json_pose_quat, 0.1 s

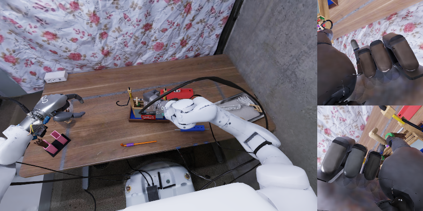R 505 -42 240, 75 -39 -54, -48 -88 -3, 6, tips -40 -147 232, -40 -164 235, -20 -140 138, -1 -141 133, 16 -150 128. L 481 302 299, 26 -36 -90, 96 11 24, 41, tips -87 137 214, -87 191 219, -43 153 124, -25 150 119, -9 162 112. Camera 41 38 878, 56 -10 -83, -18 -98 0
{"right": {"position": [0.505, -0.042, 0.240], "rotation": [0.105, 0.848, -0.223, 0.470], "gripper": 0.006, "thumb": [-0.040, -0.147, 0.232], "index": [-0.040, -0.164, 0.235], "middle": [-0.020, -0.140, 0.138], "ring": [-0.001, -0.141, 0.133], "little": [0.016, -0.150, 0.128]}, "left": {"position": [0.481, 0.302, 0.299], "rotation": [0.224, 0.667, 0.710, -0.041], "gripper": 0.041, "thumb": [-0.087, 0.137, 0.214], "index": [-0.087, 0.191, 0.219], "middle": [-0.043, 0.153, 0.124], "ring": [-0.025, 0.150, 0.119], "little": [-0.009, 0.162, 0.112]}}

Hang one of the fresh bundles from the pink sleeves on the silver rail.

{"right": {"position": [0.505, -0.043, 0.231], "rotation": [0.105, 0.849, -0.223, 0.468], "gripper": 0.000, "index": [-0.040, -0.163, 0.235]}, "left": {"gripper": 0.043, "index": [-0.087, 0.190, 0.218]}}
